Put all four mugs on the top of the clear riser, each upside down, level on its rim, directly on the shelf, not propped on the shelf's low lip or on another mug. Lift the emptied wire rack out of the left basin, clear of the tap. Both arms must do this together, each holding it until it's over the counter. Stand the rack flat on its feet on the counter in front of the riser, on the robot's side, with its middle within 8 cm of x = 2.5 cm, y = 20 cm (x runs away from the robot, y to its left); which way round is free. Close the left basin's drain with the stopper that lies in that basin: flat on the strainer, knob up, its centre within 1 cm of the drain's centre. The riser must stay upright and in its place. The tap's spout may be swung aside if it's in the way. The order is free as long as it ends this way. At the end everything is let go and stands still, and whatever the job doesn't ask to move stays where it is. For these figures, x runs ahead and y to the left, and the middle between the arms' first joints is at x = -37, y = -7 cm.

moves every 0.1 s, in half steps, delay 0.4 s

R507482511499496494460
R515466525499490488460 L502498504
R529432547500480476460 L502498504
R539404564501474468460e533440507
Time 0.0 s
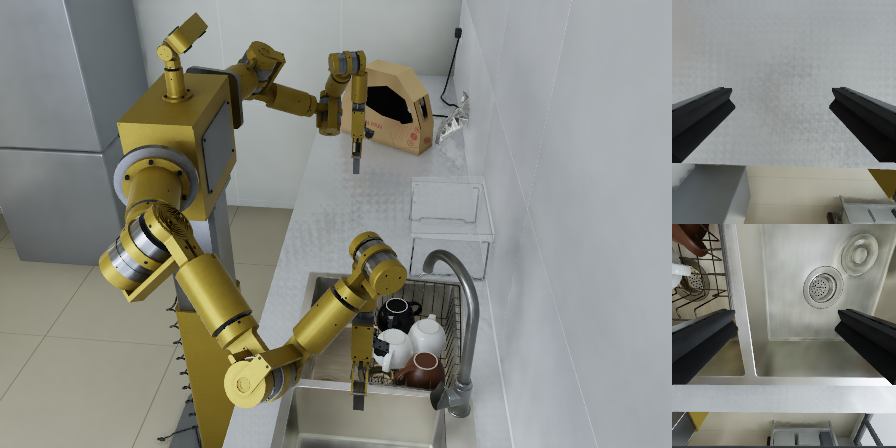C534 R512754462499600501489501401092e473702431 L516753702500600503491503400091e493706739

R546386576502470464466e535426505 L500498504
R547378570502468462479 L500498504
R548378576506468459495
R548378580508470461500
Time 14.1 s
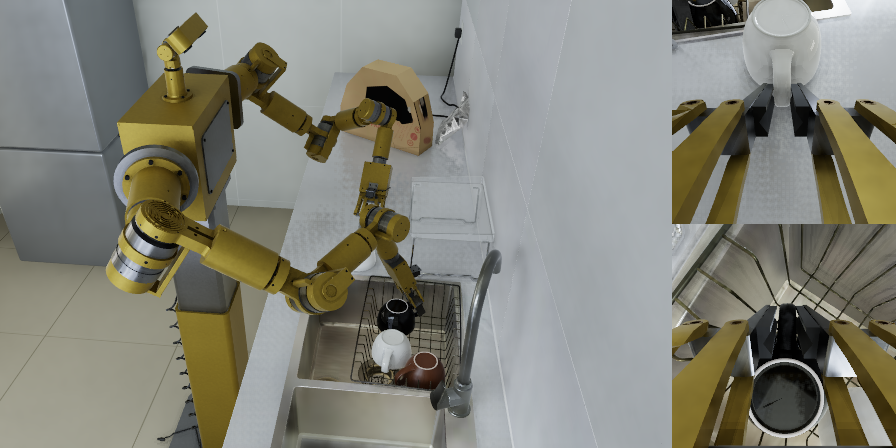C534 R555783559537591518545500410019e483705485 L519765615481575437404500529016e492720716

R500480500 L500478502500498500490
R500458500 L501456506
R502416500 L503412514500494500490
R504380502 L506376516500490500490
R497376510502494498490 L512356517500490496490
R484384518502486498490 L516350519497490494490
R451424533500468498490 L538358522497488494490
R425458550502452498490 L558368522500486496490
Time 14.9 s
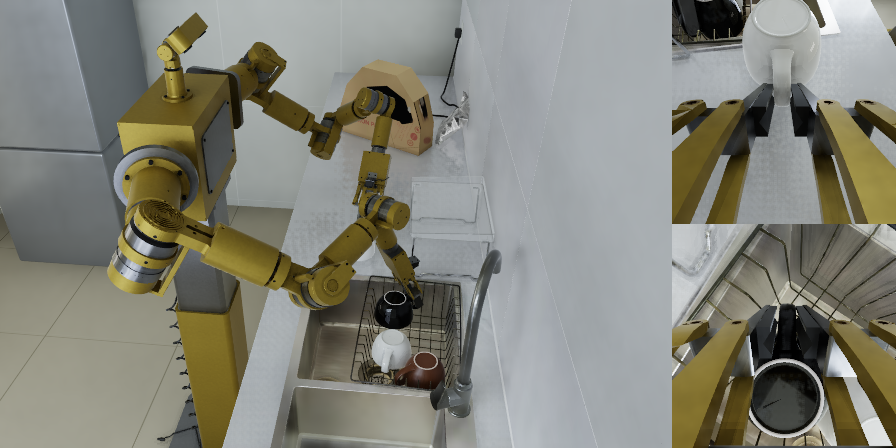C534 R553772559536592517545499411019e485701485 L518753617482575437403498525016e496716717

R402482564502442500490 L591398525500482498490
R393494575500438500490 L617424525498480496490
R409500599500446500490 L635460525498480498490
R428500620500454500490 L643480524500480500490
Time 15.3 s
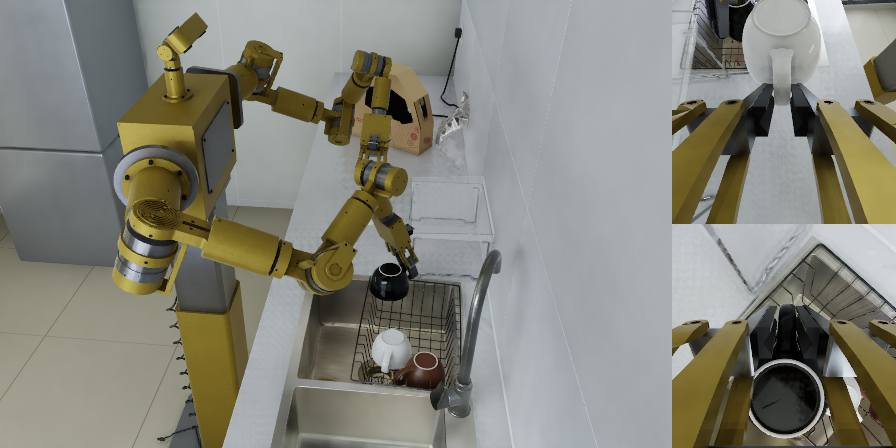C534 R546752565533591525560500420019e489692486 L523726622488576436401499517016e505703717

R449500636500466500490 L643492524500480502490
R468500642502478500490 L643494522500480500490
R475508633502484502490 L639498520500480500490
R478516619500486502490 L635500519498482500490
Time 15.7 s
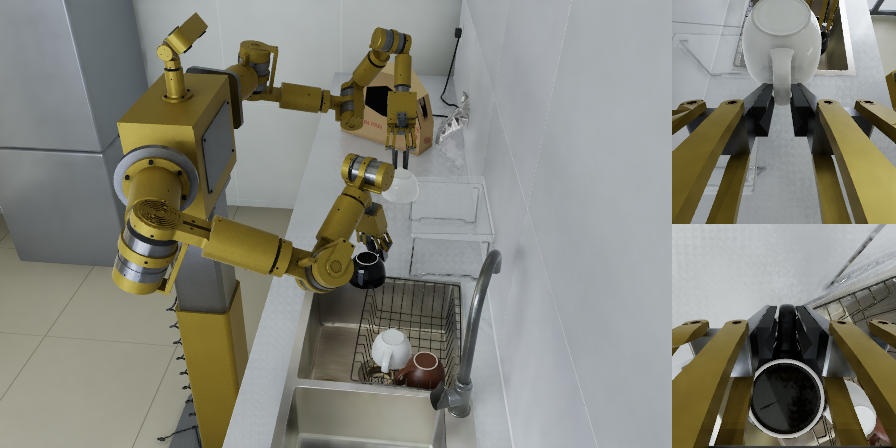C534 R526752581520592535587499451019e488692490 L548714627498576435400500503016e511689715

R482536578500490502490 L598518512498486500490
R484554546 L559534506500490502490
R492552519 L526542501
R492540505 L508534497
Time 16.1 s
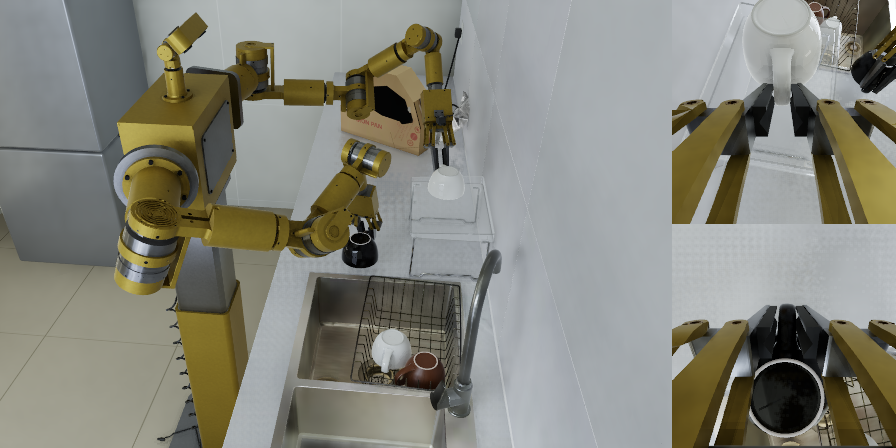C534 R521755608514591538594500466019e483687510 L578715633507576435401500490016e515677708

R496520500 L502518498
R498506500 L500506500
hold
hold
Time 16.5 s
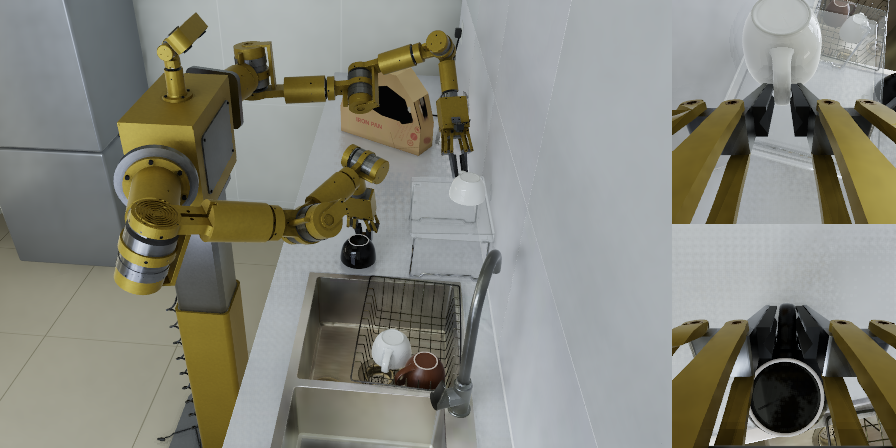C534 R520764616512591539595500469019e478686519 L590721635511576436401500484016e516669702

hold
L502512500
L502524500
L500530498e497528508
L498532500
L498520500
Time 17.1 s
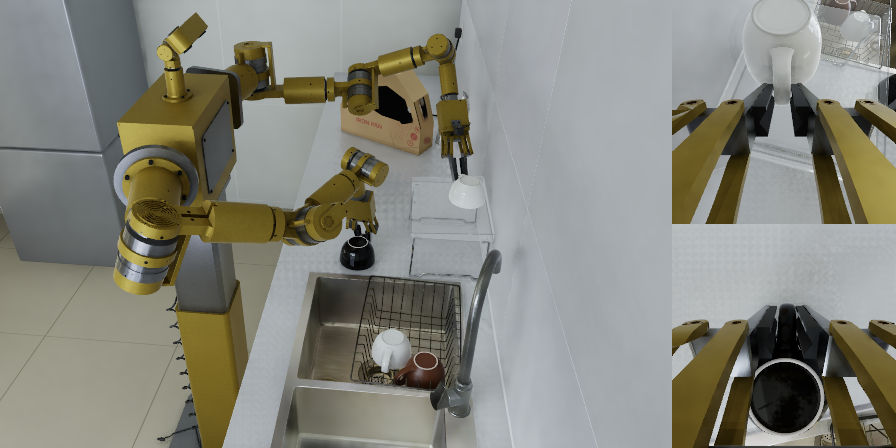C534 R520765616512591539595501469019e478687519 L590723635510576436401500484016e516671702

L498508502
hold
hold
hold
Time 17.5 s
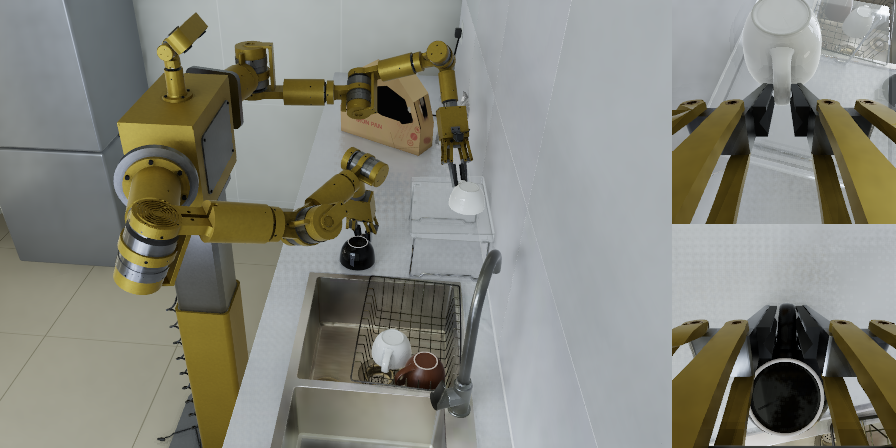C534 R519765616512591539595501469019e478687519 L590729634510576436401500484016e516674702

hold
R500500500500500500514 L500500500500500500517
R500500500500500500514 L500500500500500500517
R500500500500500498513 L500500500500500500515
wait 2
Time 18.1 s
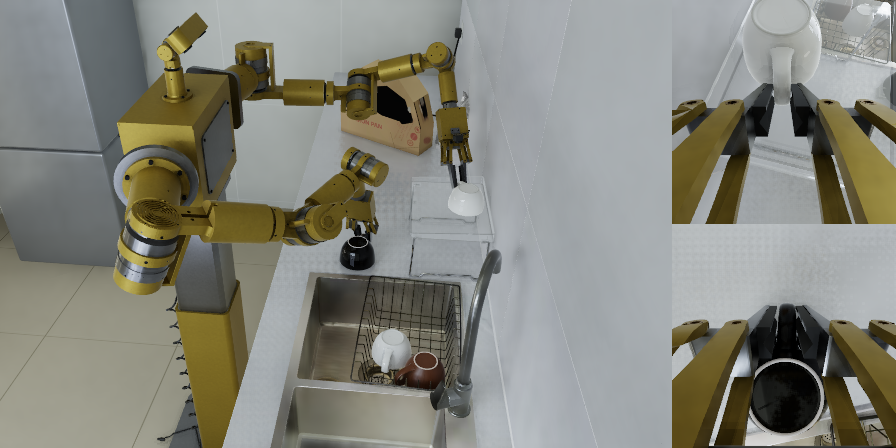C534 R519765616512591539595501469019e478687519 L590729634510576436401500484017e516675702

hold
hold
hold
hold
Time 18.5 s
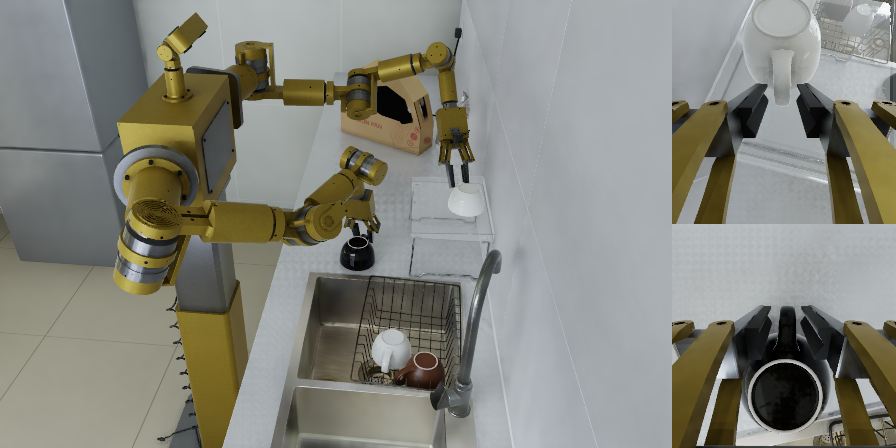C534 R520764617513591539595500470031e478687519 L590729634510576436401500484031e516674702

R500478498 L501486506
R500458496 L499472512
R501418492 L496444522e502476516
R503390486 L493426533
R510404461 L483430528
R514430436504502498500 L468444517502502498500
R522468395508504497500 L440478506504508498500
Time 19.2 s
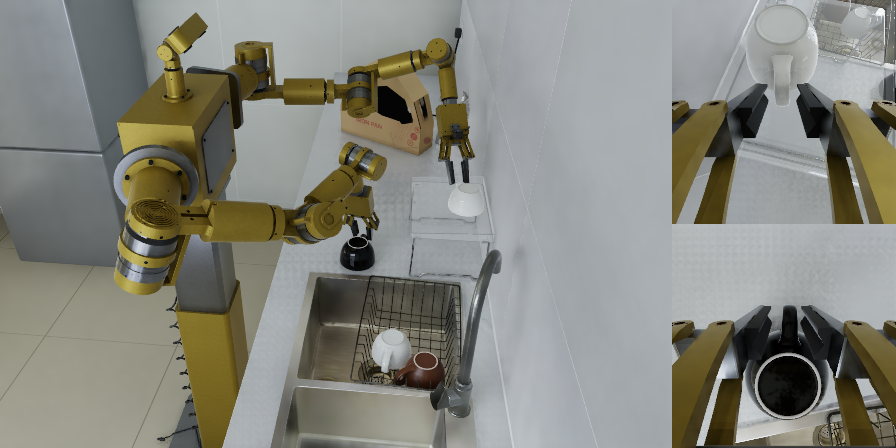C534 R518759616512591538595500470031e479685518 L589725635510576436401500485031e516673703

R525494367510506495500 L421502492504512500500
R529510348508506495500 L402522486506514501500
R527512347506506497500 L392526481508514499500
R527516347506508497500 L387530479508516499500
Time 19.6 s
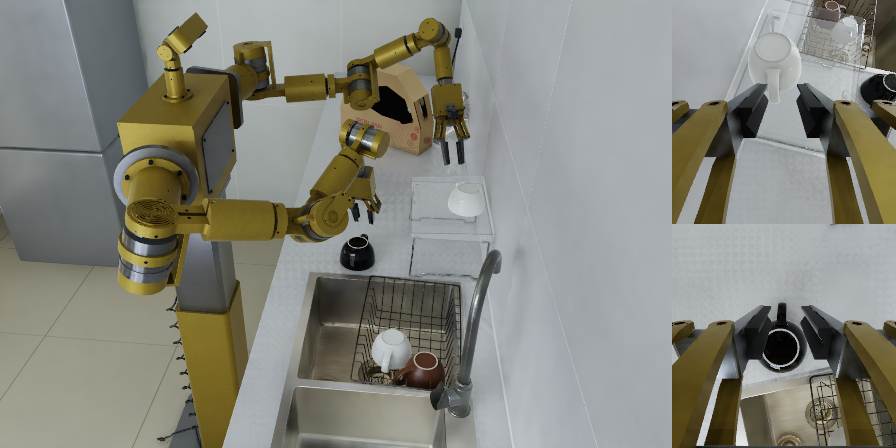C534 R519741607513590541595500469031e484682509 L583712639509576436401500486031e515671708

R525520347506506497500 L387530477508516499500
R523528347504506498500 L391534473508518499500
R523532347502506498500 L392538469508520499500
R519536347502506500500 L398546460510522499500
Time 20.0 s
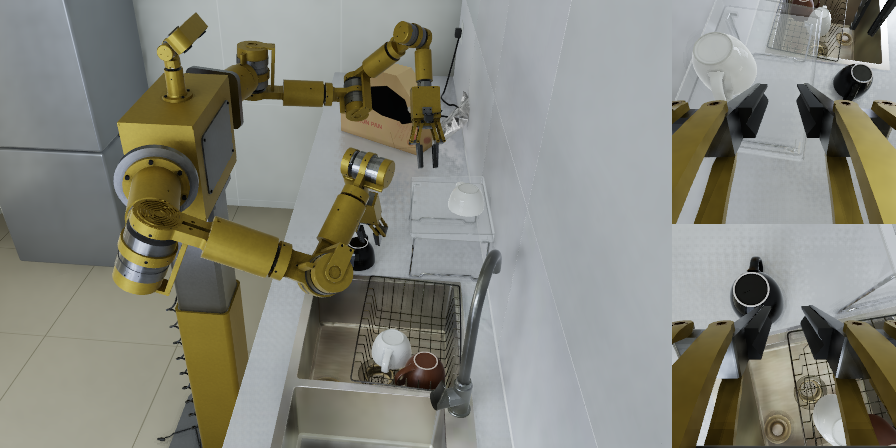C534 R523741579517587546594500467031e489693480 L562715636503579439400500495031e513682714

R519538345502506500500 L403552451512524499500
R517540346502506500500 L414564444512526499500
R517542346502506500500 L424572441512528497500
R512558362502506500500 L441580452510522499500
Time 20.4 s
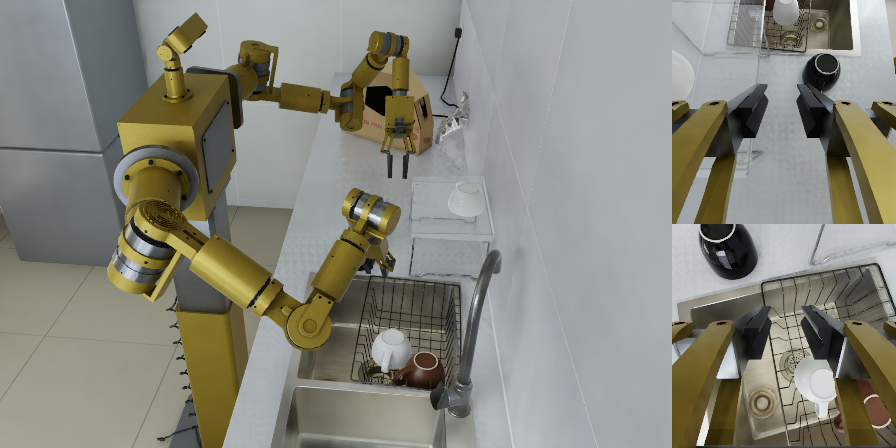C534 R526746549519585549594500465031e483699451 L540721630496582443400500507031e510691714

R510574378500506500500e422510423 L458584464508516499500
R500572424e448518461 L476568482504508500500
R496564464 L487548493
R497534490 L496524500
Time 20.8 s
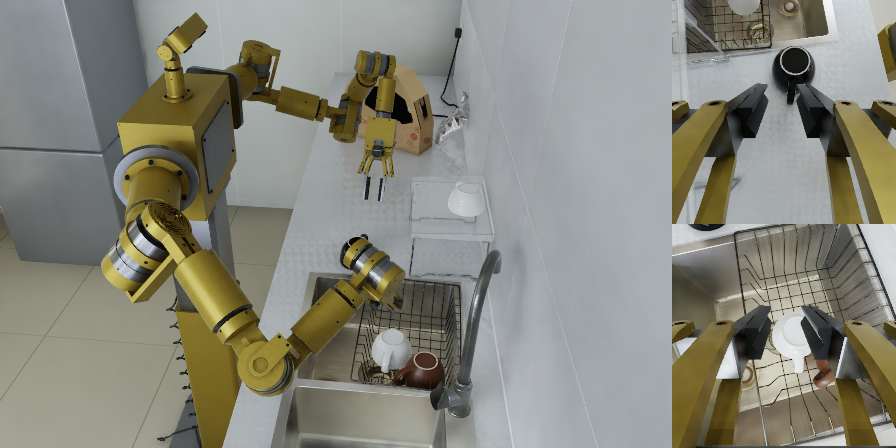C534 R529752521521583552593500464031e470700427 L524735619488587452403500525031e509698707

R496512496 L496508500
L500502500
hold
hold
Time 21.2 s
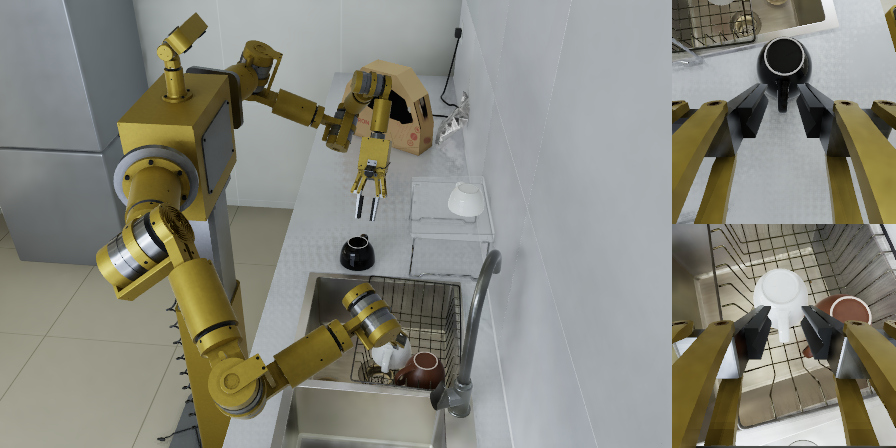C534 R530765508521583551592500462031e460703418 L519746615486588455405500530031e507704704

R500514498 L500516500500504500500
R498528498 L502532500500506500500
R496550498 L502554502502504502500
R494564499500498500500 L502568502502504502500
R494556499 L498560502
R494544499 L496546502
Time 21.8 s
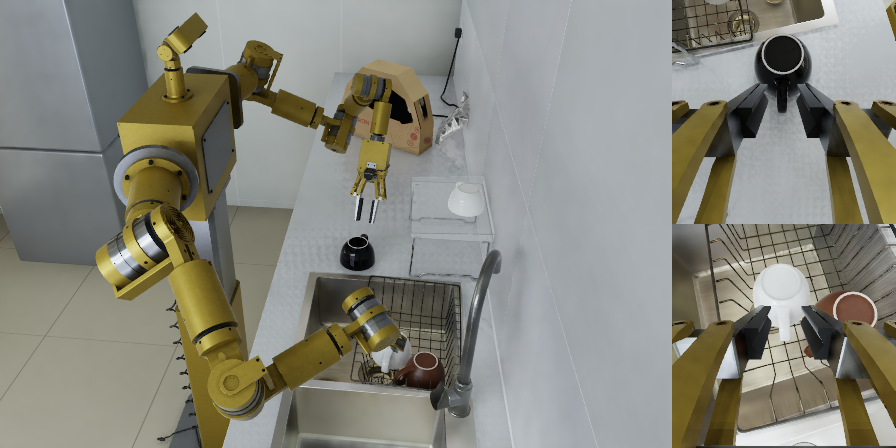C534 R530767508522583552592500462031e459704418 L519749615485588455405501533031e506705704

R496532500 L498534502
R496528502 L498530500
R498516502 L500518500
R498506500 L498508502
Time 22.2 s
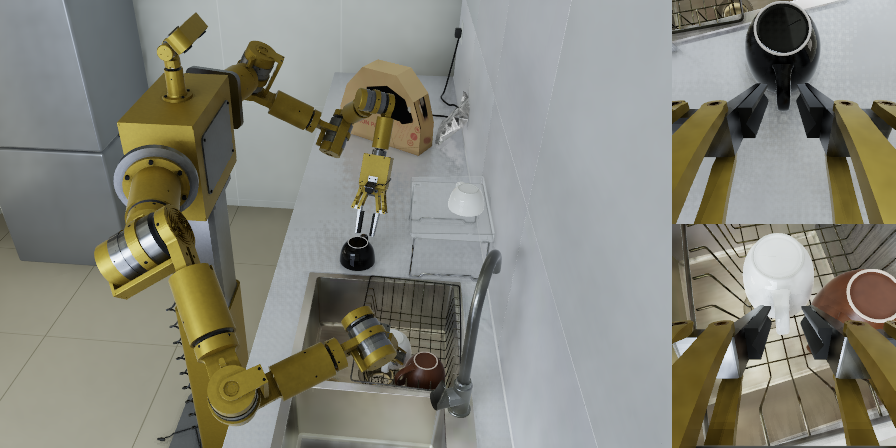C534 R530777507522583552593499462031e456707418 L520760615484588456406500535031e503710705

hold
hold
hold
hold
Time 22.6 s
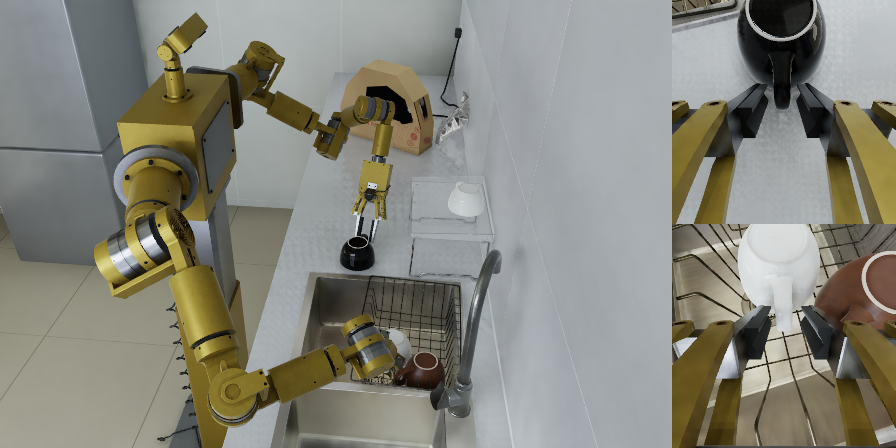C534 R530781508522583552593499462031e455709419 L519765615483588456406500535031e501712705

R500500500500500500468 L500500500500500500469
R500500500500500500468 L500500500500500500469
R500500500500500500479 L500500500500500500480
R500500500500500500484 L500500500500500500485
R500500500500500500484 L500500500500500500485
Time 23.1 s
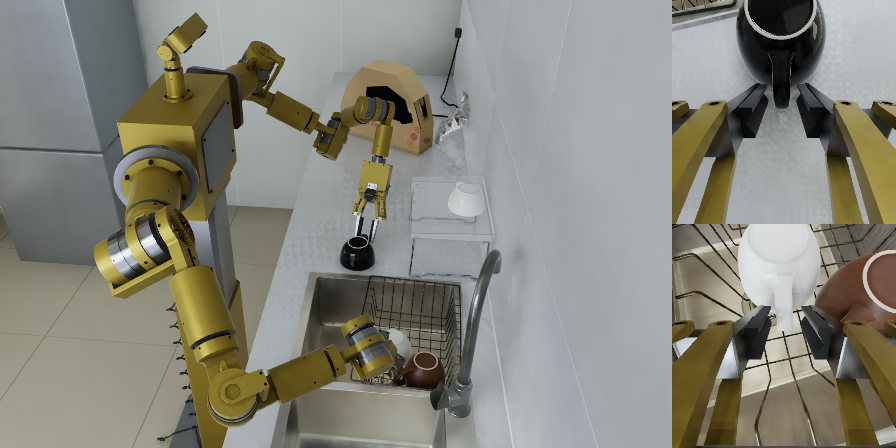C534 R530781508522583552593499462026e455709419 L519765615483588456406500535026e501712705

R500500500500500500484 L500500500500500500485
hold
hold
R500480500 L500490502
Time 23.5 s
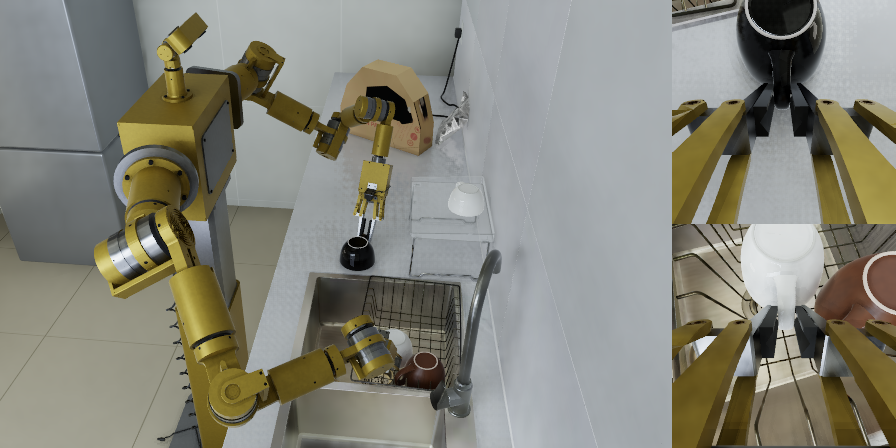C534 R530781508522583552593499463016e455709419 L519765615483588456406500535016e501712706

R500460500 L500478502500496500490
R504420500 L503458506500492500490
R506386499 L503442506500492498490
R505368510500504498490 L507422507500490498490
R502362520500508496490 L507408509498488498490
R493370549500516496490 L507402509498488498490
R485380572502524496490 L507402511500488498490
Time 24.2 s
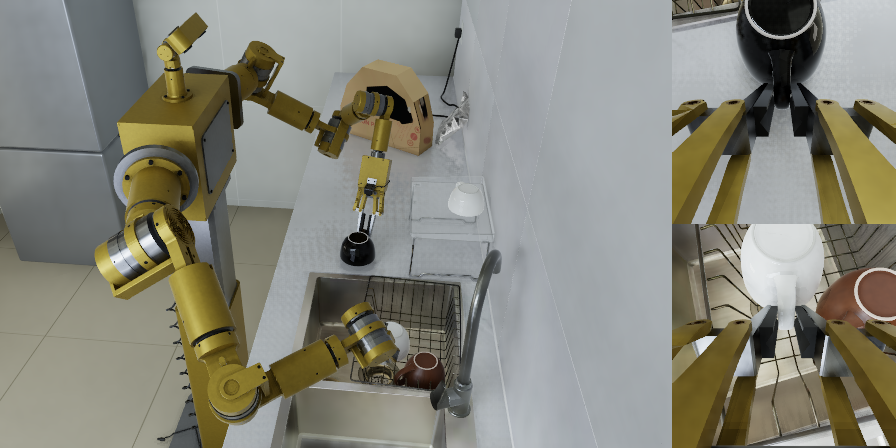C534 R528772508519584551593501462016e458705418 L519760617485589456405499531016e502710706

R477388593501526494490 L511400513498484496490
R472396601499530494490 L516400515498482496490
R479396615501528492490 L526406522500480498490
R486396620501528494490 L537410526500476498490
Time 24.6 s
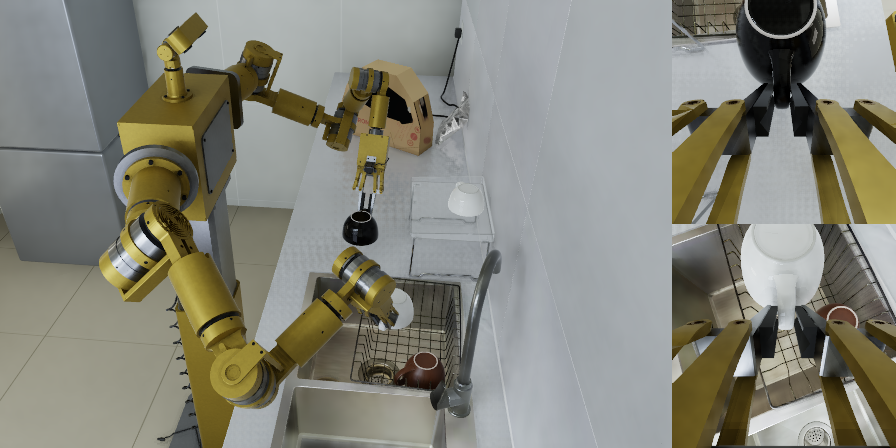C534 R526746513525584548587502451016e467696421 L520742619488589455402498522016e507702706

R508408626502530496490 L552426535498470498490
R529418632502528496490 L562440542498466496490
R555440625502524496490 L573462549500462498490
R576458615500524498490 L579478550500460498490
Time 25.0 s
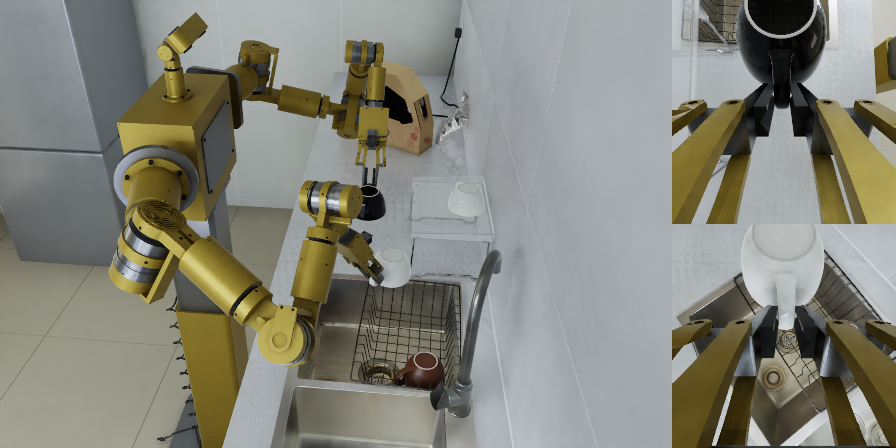C534 R522727531537584539571501430016e483689442 L523723624495589454400499508016e512691706

R590480598500522500490 L582490552500462500490
R597490589500518500490 L582496552500462500490
R602498580500518500490 L575502549500464500490
R605498582500518500490 L569508545500468500490
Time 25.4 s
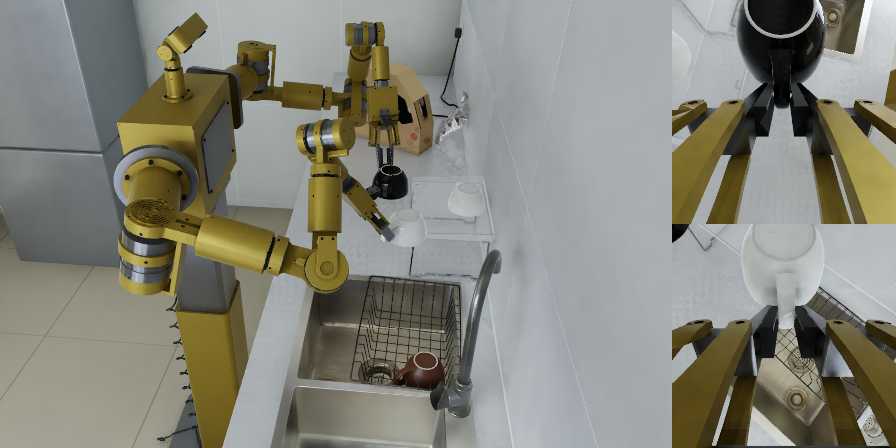C534 R532714554547583530553500415016e493677474 L536713632508588454402500482016e513684710

R598504579500518502490 L554522537500474500490
R590510573498516502490 L539534528500480500490
R556526555500510500490 L522536516500490500490
R522540540500506500490 L509534509500496500490
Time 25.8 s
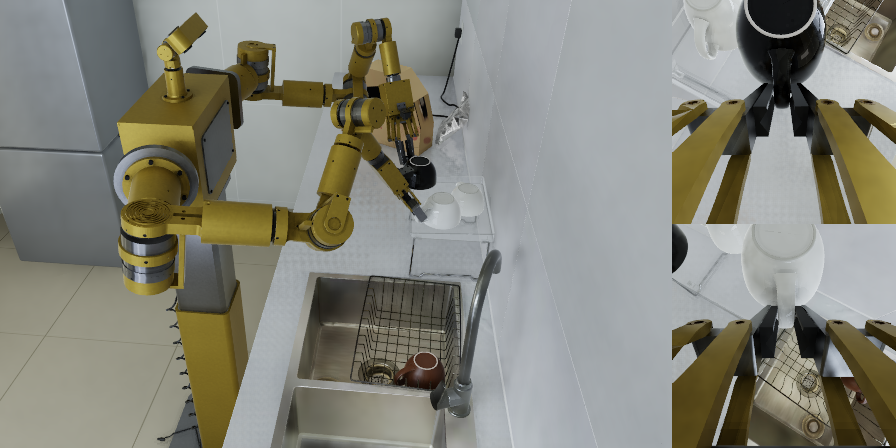C534 R555712571552583522539500408016e491669496 L553713642520588458410500457016e512683715

R514542519e481492532 L502528504
R499534512 L500524502
R500516504 L500512502
R500504500 L500504502
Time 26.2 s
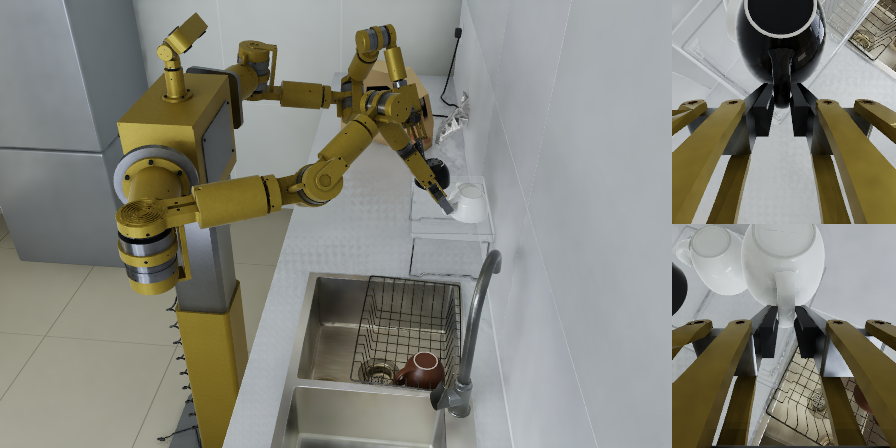C534 R572716583554583516529500404016e484658515 L560719647525588460416500446016e511686718

hold
hold
hold
R498512498 L504514500
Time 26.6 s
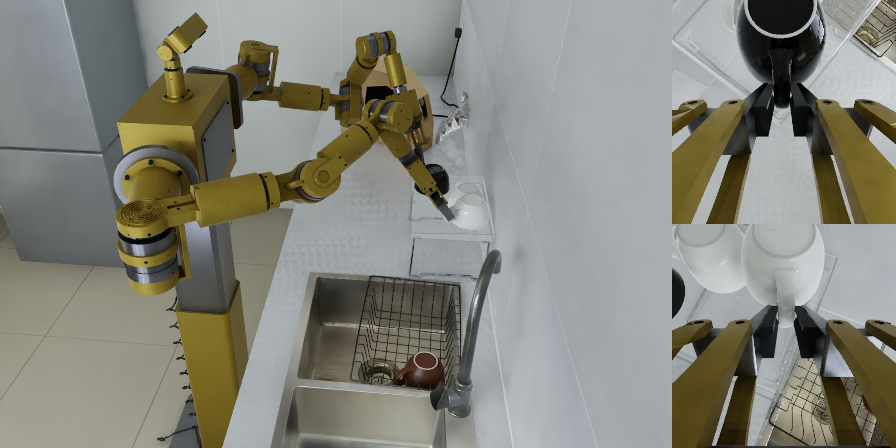C534 R573722585554583516528500404016e482659518 L560723647525588461416500446016e510689720

R496524496 L506526501
R498534496 L502534502
R500536496 L500534502
R500522498 L498522500
R500508498 L498508502
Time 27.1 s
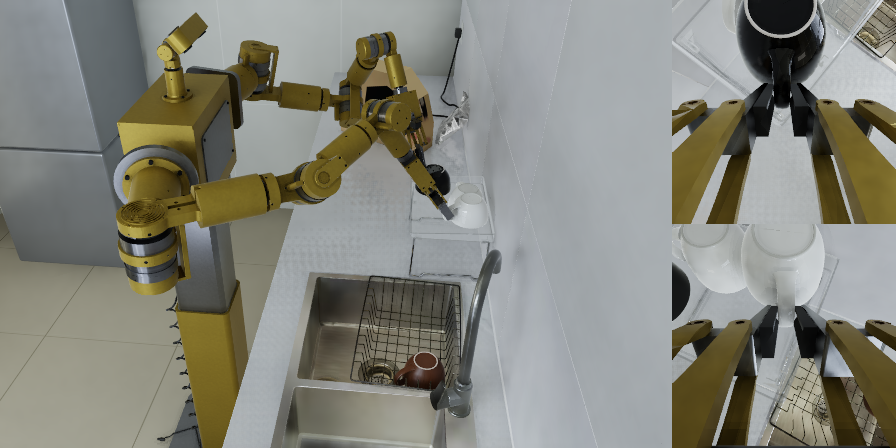C534 R573722586554582516529500404016e482660517 L561724647526588460416500446016e509690720

hold
hold
hold
hold
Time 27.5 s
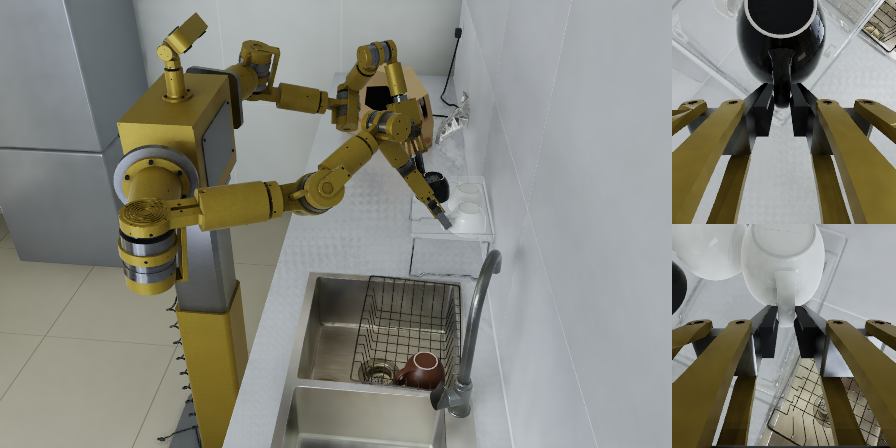C534 R572728585554583516529500404016e483665516 L561729648525588460416500446016e508693721

R500500500500500502517 L500502500500498500518
R500500500500500502517 L500500500500498500518
R500498502500500500515 L500500500500500502516
hold
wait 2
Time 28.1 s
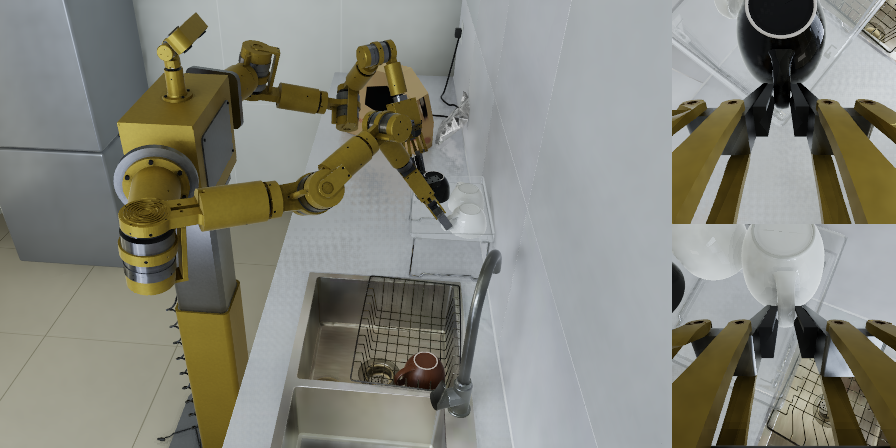C534 R573729584553583516528500404023e483665516 L561729648526588461416500445023e508693721

hold
hold
hold
R494480497 L498494502
